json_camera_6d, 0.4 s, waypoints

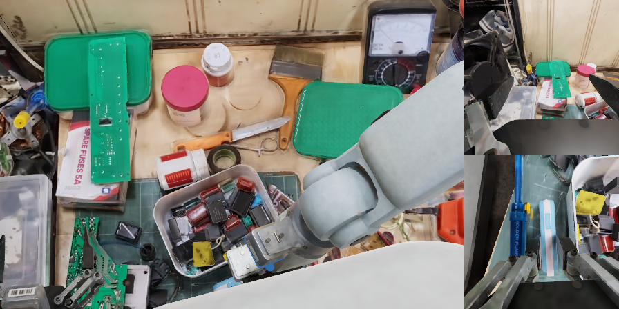R 25 190 1009, -35 45 82, -41 -86 29, 22. L -235 97 818, -10 -84 54, 99 -10 3, 101. Camera 1069, 0 -32 -95
{"right": {"position": [0.025, 0.190, 1.009], "rotation": [-0.844, 0.234, -0.482, -0.408, -0.864, 0.295], "gripper": 0.022}, "left": {"position": [-0.235, 0.097, 0.818], "rotation": [-0.031, -0.535, -0.844, 0.995, -0.099, 0.027], "gripper": 0.101}}

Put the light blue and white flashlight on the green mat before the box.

{"right": {"position": [0.025, 0.190, 1.020], "rotation": [-0.851, 0.236, -0.470, -0.402, -0.868, 0.291], "gripper": 0.000}, "left": {"position": [-0.235, 0.097, 0.818], "rotation": [-0.031, -0.535, -0.844, 0.995, -0.099, 0.027], "gripper": 0.101}}
